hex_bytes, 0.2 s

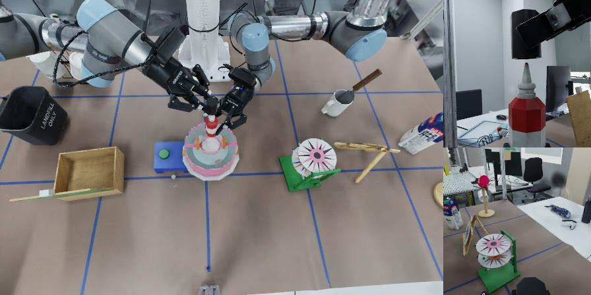R -9 453 323, 79 49 -37, -43 2 -90, 28. L -1 571 327, -58 3 -81, -81 2 58, 36. Camera 823, 4 91 42, 100 -4 0

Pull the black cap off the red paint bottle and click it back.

7CA80381B800800800FF4800800800800800800FFC
